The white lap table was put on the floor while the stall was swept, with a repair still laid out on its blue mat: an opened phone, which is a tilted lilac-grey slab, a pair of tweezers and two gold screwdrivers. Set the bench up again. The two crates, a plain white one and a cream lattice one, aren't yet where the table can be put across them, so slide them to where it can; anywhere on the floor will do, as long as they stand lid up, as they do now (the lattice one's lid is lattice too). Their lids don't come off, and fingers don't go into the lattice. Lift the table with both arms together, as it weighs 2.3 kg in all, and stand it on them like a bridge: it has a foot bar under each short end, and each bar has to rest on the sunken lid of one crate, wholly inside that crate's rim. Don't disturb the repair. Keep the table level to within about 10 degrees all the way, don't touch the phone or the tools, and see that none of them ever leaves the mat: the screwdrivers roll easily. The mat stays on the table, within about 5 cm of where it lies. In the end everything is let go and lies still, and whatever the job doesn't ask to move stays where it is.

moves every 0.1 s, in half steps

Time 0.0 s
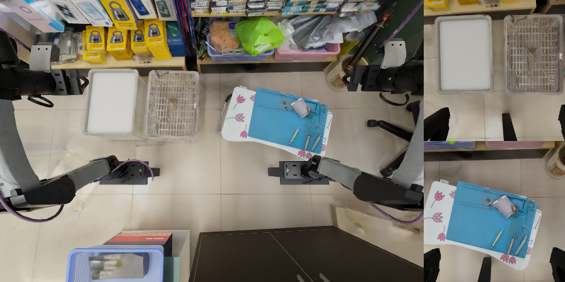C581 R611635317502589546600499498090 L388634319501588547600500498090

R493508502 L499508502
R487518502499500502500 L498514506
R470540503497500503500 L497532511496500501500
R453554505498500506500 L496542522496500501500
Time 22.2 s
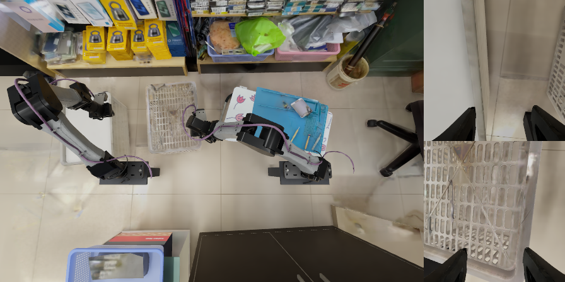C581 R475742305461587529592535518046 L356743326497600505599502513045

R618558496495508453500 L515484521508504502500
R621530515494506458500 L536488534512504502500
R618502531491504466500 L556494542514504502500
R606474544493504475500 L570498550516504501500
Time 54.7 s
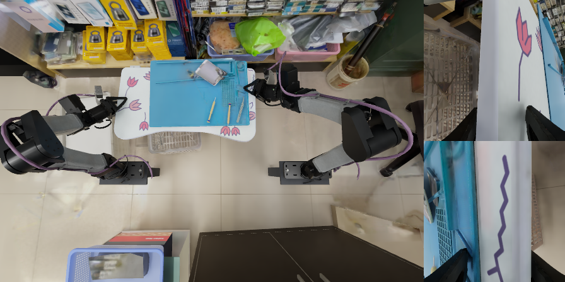C581 R534692336431563536565576493044 L400695327566543562552414504036

R366478535525496514490 L460488459508510481490
R383478534525498514490 L479490465508512481490
R383480529525498514490 L481490467509512478490
R379482526523498513490 L479490465509508476490
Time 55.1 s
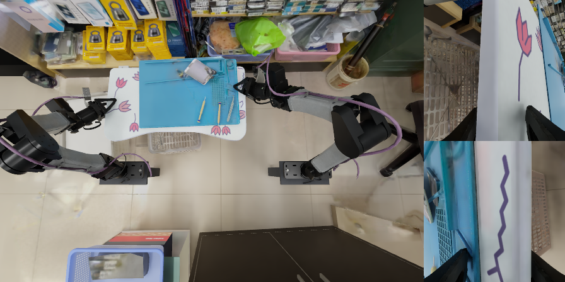C581 R523691337430562536565576496044 L389693325564542565552415504036

R362480527525498514490 L468488461512506472490
R381476529527498514490 L489482467514508473490
R379474526526498516490 L488476469516506474490
R375474525526498516490 L481472471517502472490
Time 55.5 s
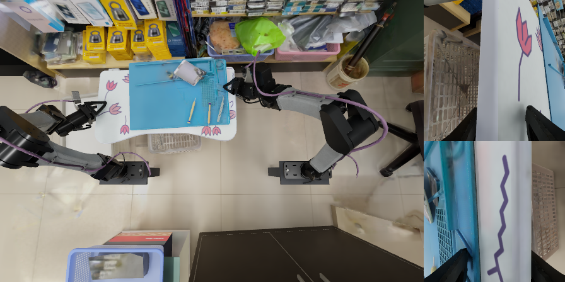C581 R512691337429562534565576497044 L378694323562542566552415505036

R358474526528498517490 L469472472519500470490
R377474526528500517490 L490472476519502470490
R377472521528500517490 L492468477519500470490
R373472518528500517490 L486466477520498468490
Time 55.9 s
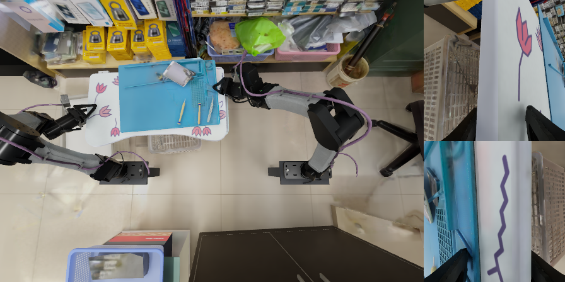C581 R501692337429562532565576499044 L367694319561542568552415506036

R356470519528498517490 L469466478522496469490
R377472521530500517490 L488466486524496470490
R378470517528500517490 L490462484524496470490
R373468514528500519490 L485460487524494470490
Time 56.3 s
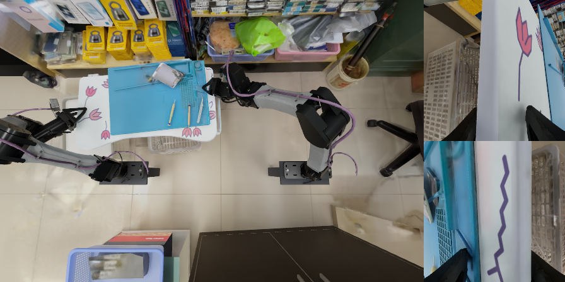C581 R490691337428562531566575501044 L357694316559542569552415507036

R354468514530500519490 L467460486524494470490
R375472514530502519490 L488460492524494470490
R376472511530502519490 L488460492524494470490
R374468510530502519490 L485460493526494470490
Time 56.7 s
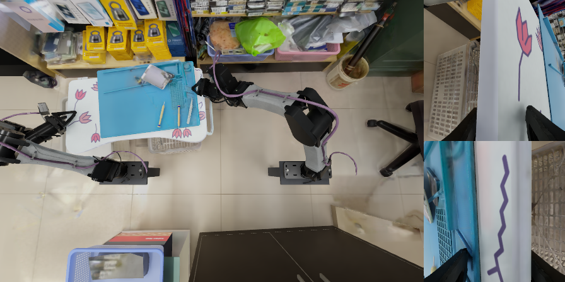C581 R478691336428562529566575502044 L346694312558542570551415508036

R363466511530502519490 L476460495526492470490
R386470512529502521490 L498460499526494470490
R395468508529504521490 L505460504527494473490
R400464507529504521490 L508462509528496475490
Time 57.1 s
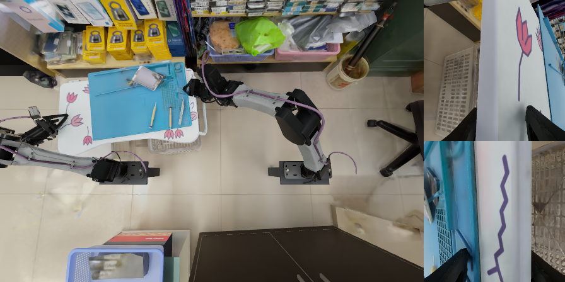C581 R470691336427563528566575503044 L338695309557541571551415509036

R395462510529504523490 L502462513530494478490
R397462509529504523490 L505462512530494478490
R406462507528504525490 L511464514529496480490
R411460504528506525490 L514468517530496482490
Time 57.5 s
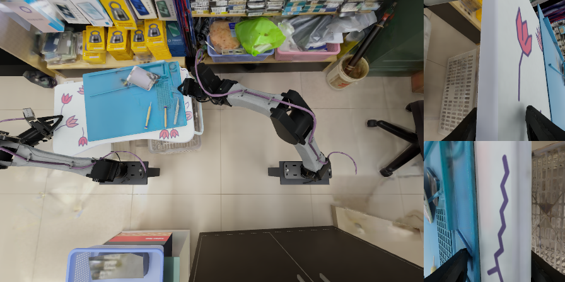C581 R465691336427563527566575504044 L333694308556541572551415510036

R413458505528506525490 L515468519532498485490
R415456506529506528490 L515470519533498487490
R415456506529506528490 L516470522535498488490
R417454506529506528490 L516472522534498490490
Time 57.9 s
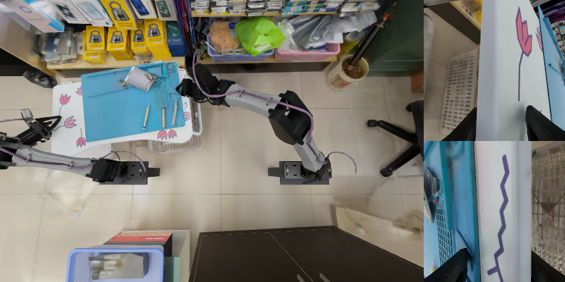C581 R463691335427563527566575504044 L331694307556541572551414510036

R414452508529504528490 L514472523536498492490
R418452509529506528490 L516470524536498492490
R420452507529506530490 L520470525536498492490
R425454507529506530490 L522470523536498490490
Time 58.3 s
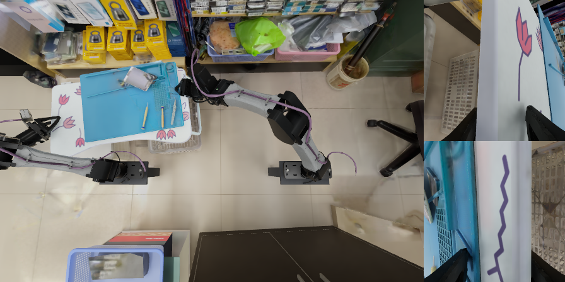C581 R462691335427563526566575504044 L330694307555541572551414510036

R425454507529506530490 L524472526536498490490
R425454507529506530490 L524472526536498490490
R425454507529506530490 L524470526536498492490
R425454507529506530490 L524470526534498491490
R424454509529506530490 L524470526534498490490
R421458505529506530490 L520472525536498492490
R419460505527506529490 L515472525536498492490
R408470499526504531490 L505478526539500497490
R397478494526504533490 L492482527541500504490
R385484486522504538490 L475488528544502513490
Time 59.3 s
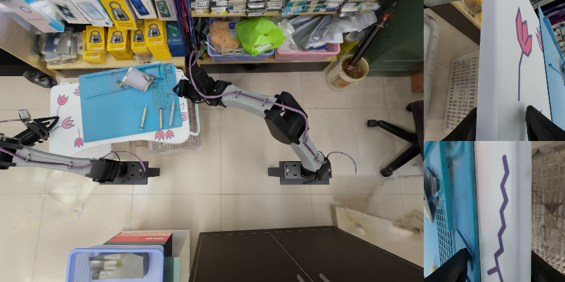C581 R459693335427562527566575504044 L327696307555542572552415509037

R375486479521504542490 L462494528547504523490
R373488478521504542490 L460504528547504523490
R377488480522504544490 L462512528549504523490
R390490484523504540490 L481524528546504514490
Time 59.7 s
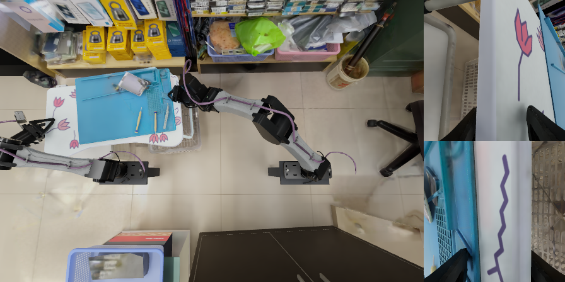C581 R451702333425561527564577503044 L319700306553545572558419508038

R402494487524504539490 L495530530546504508490
R416504487522504532490 L510538528544504501490
R426516488520504525490 L519542529541504496490
R433508488518504524490 L525530528541504496490
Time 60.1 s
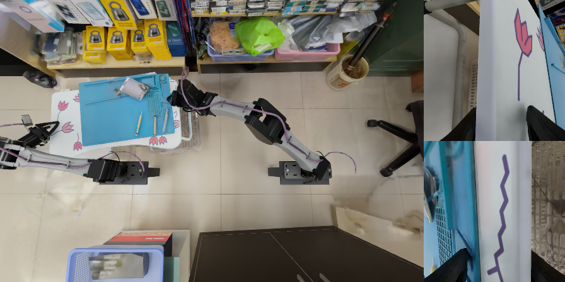C581 R449711332426562527565576503045 L316711306553544572557418508038

R443518487517504520490 L534518527539504495490
R452522486514504517490 L539506524536506492490
R459532483513504512490 L545510524533506489490
R463542483512504510490 L547514523533506487490
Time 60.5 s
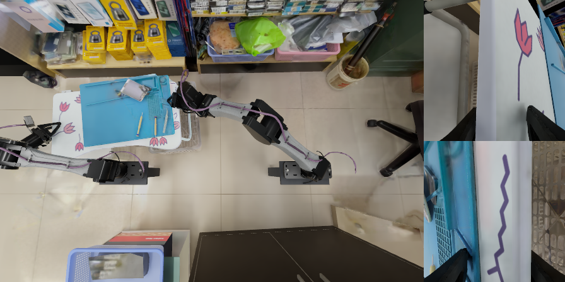C581 R448713331426562527565576504045 L316713306553544573558419507038

R465546483510506507490 L550516521531506486490
R470552483509506505490 L552516520529506486490
R475558480508506502490 L555518519530508484490
R477564479508506502490 L557520519528508483490
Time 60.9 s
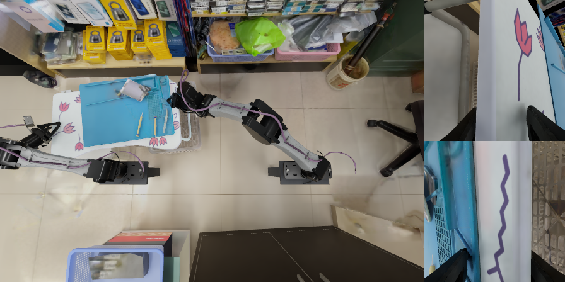C581 R448714331426562527565576504045 L315713306553544573558419506038

R480568477506506500490 L557520517528508483490
R484574478507506498490 L559522518528508483490
R484576478505506497490 L559522518528508483490
R486580477505506497490 L560524516526508483490
R489584476504506495490 L560526516526508483490
R489584476506506495490 L560526516526508483490
R487584475506506495490 L560526516526510483490
R487584475506506495490 L560526516526508483490
R487584475506506495490 L562526517526508483490
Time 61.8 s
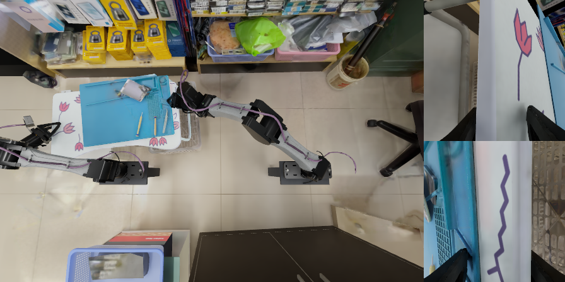C581 R448714331426562527565576504045 L315713306553543573558419506038

R489584476505506497490 L560526516525508485490
R489584476506506495490 L560526516525508485490
R489584476506506495490 L560526516525508485490
R489584476506506495490 L560526516525508485490
R489584476505506497490 L560526516525508485490
R488570486503504497530 L548518513520506489538
R487558494502502499530 L536510507513504491538
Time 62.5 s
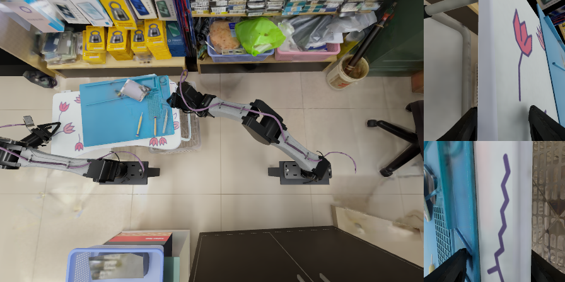C581 R447713330426563524566575506059 L314714307551545573565424501057

R487546502500500500527 L526502504505500491532
R499542537499508504500 L532480491487490467500
R517540555500518506500 L537478480484486456500
R520534558503522511500 L550480473486484442500
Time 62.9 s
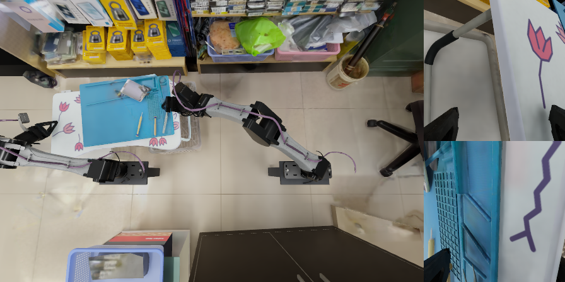C581 R446712324427567513568573511074 L307713308543555571581441496074

R535520550507526512500 L554474458487482431500
R552502543507530511500 L548466445490482430500
R559478541509532513500 L542458431490476430500
R551462545512532516500 L547458427492472431500
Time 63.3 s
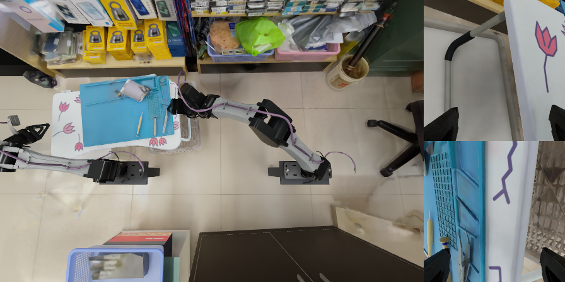C581 R454707319428569511569571511074 L300710302537560571585447501074

R533478556513532519500 L567470445493476425500
R529494557512532516500 L571466459497478428500
R529514555509532513500 L571460467498478430500
R537524549506534508500 L564458469499478433500
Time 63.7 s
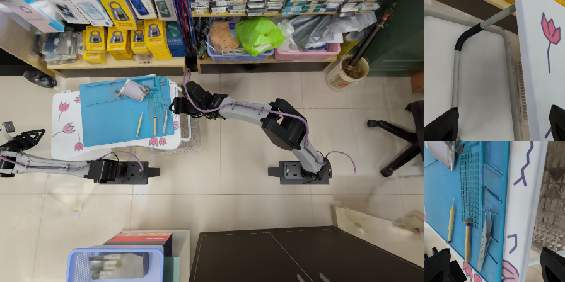C581 R458698316426566511567573512074 L297708295533562571585448506074

R530520553507534511500 L563458471500476431500
R523514557509534511500 L567464472502476430500
R517518562509534511500 L574472476503478428500
R515524561507534511500 L577474481503478428500
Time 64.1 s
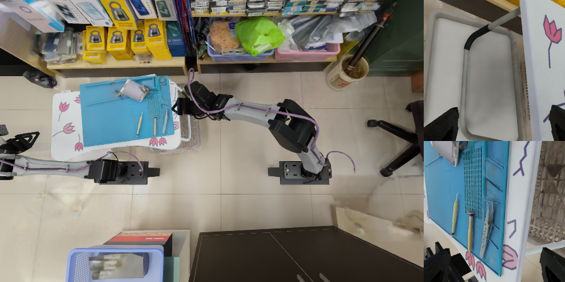C581 R461694314426566512567573513074 L294705292529564572587451509074

R515530561507534511500 L575474485503478428500
R516532559508534509500 L575474487505478428500
R515530561508534509500 L575474487504478430500
R513528562507534511500 L573476486504480430500
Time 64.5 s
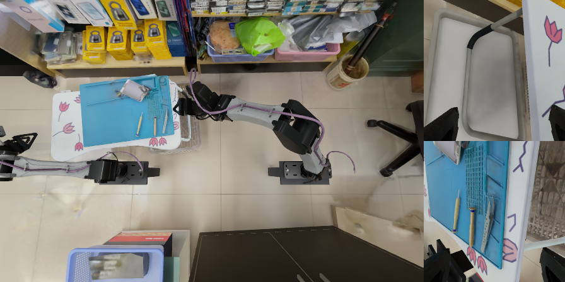C581 R463692313425566512567573513074 L293703290527564572587452511074

R510532564507534511500 L576480490505480428500
R508538565508534509500 L580482493507482429500
R505542566506534508500 L585486496507482427500
R505544568506534508500 L585486496508482425500
R505544566506534508500 L585486496508482425500
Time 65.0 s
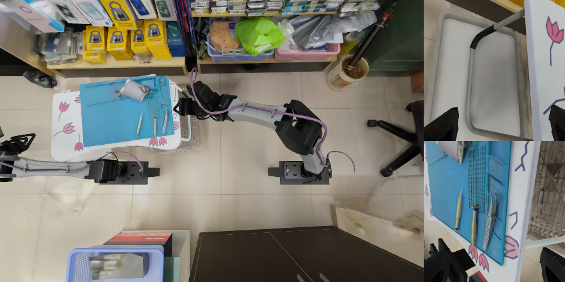C581 R464691313425565512566574513074 L292702289526565572587452512074

R503544566506534508500 L585486496508482425500
R502540563506532508500 L582488500507484429500
R495532557507528511500 L578490505507486435500
R489524545507522511500 L573492507507492442500
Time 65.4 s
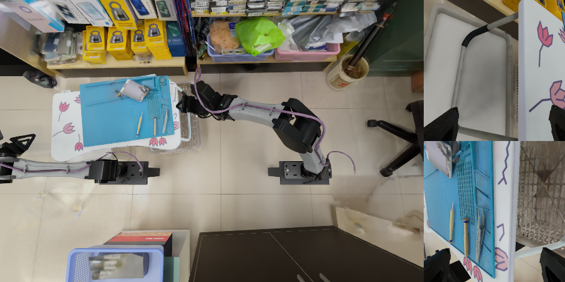C581 R466696318427566518568573506074 L295702288529560574580442516074

R486510533509514511500 L564492509504496451500
R482490524511508512500 L553490504501498461500
R480474517511504514500 L541482502500500471500
R482472511509500511500 L534478500501500477500
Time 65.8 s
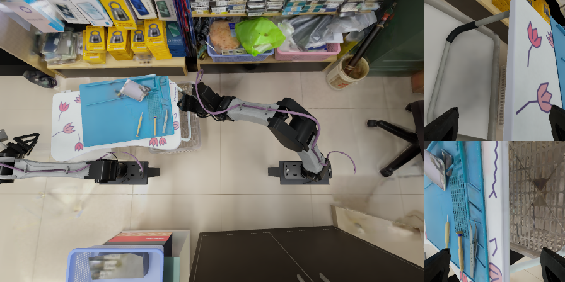C581 R466698321427564523567574504074 L299703289535555576571432516074

R488480505506498508500 L527480500499502483500
R491486502503498505500 L521484500498502487500
R494492498 L515488498498502491500
R497496497 L509492498
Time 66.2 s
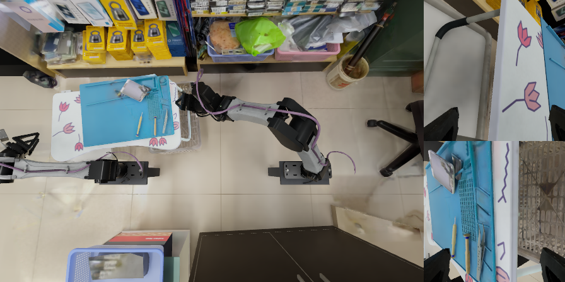C581 R464697322425562525565576505074 L302701289538552576567427516074

L504496499
hold
hold
hold
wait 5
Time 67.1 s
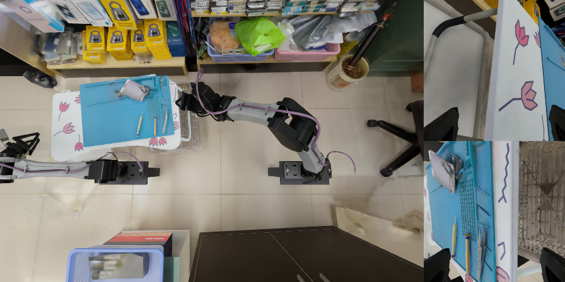C581 R464697322425562525565576505074 L303701289539552576566427516074

hold
hold
hold
hold
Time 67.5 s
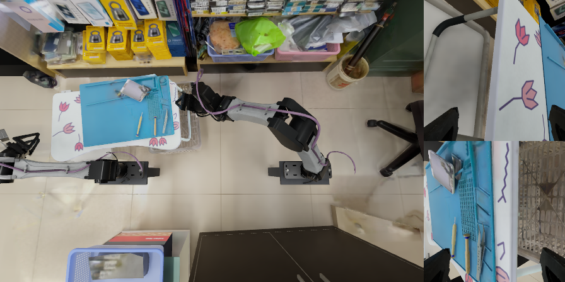C581 R465697322426562525565576505074 L303701289539552576566427516074

hold
hold
hold
hold
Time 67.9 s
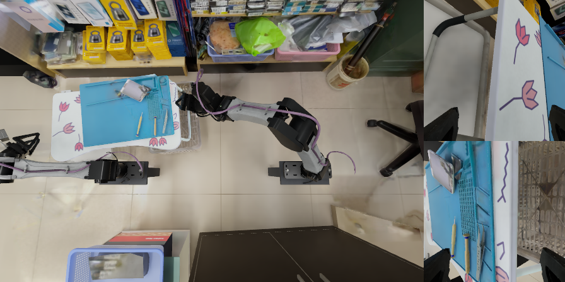C581 R465697322426562525565576505074 L303701289539552576566427516074

done
